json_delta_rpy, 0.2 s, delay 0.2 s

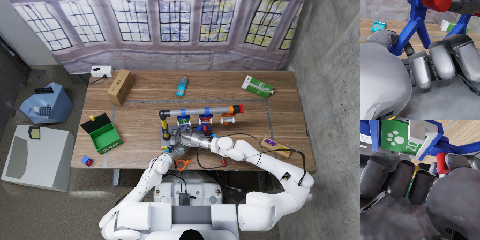R 470 29 182, 86 18 -48, 6 -97 -25, 16, tips -49 -148 236, -47 -173 236, -21 -141 139, -5 -146 136, 10 -155 126. L 502 54 117, 97 -10 24, 4 -84 -54, 13, tips -42 152 223, -44 175 224, -19 148 133, 3 148 132, 18 157 122. Camera -38 34 1387, 43 1 -90, -1 -100 -2

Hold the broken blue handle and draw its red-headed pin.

{"right": {"position": {"x": -4.6, "y": 0.7, "z": -0.4}, "rotation": {"roll": -0.1, "pitch": 0.6, "yaw": 0.9}, "grip": 0.00}, "left": {"position": {"x": -0.4, "y": 0.0, "z": -0.2}, "grip": 0.00}}
